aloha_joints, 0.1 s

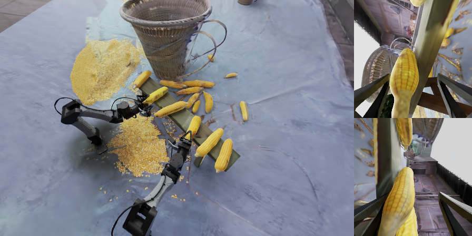R joints 25 100 63 41 -7 -90, 480 -110 291, 85 52 6, -6 -3 100, 95. L joints -18 83 41 42 -23 78, 437 273 251, 100 7 -1, 1 -21 -98, 94. Camera 189 -399 1102, 32 44 -84, 81 -58 0
[-0.319, 1.454, 0.707, 0.736, -0.395, 1.353, 0.96, 0.431, 1.745, 1.094, 0.712, -0.117, -1.574, 0.96]

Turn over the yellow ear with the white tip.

[-0.306, 1.460, 0.747, 0.749, -0.375, 1.357, 0.85, 0.441, 1.787, 1.110, 0.705, -0.090, -1.573, 0.79]
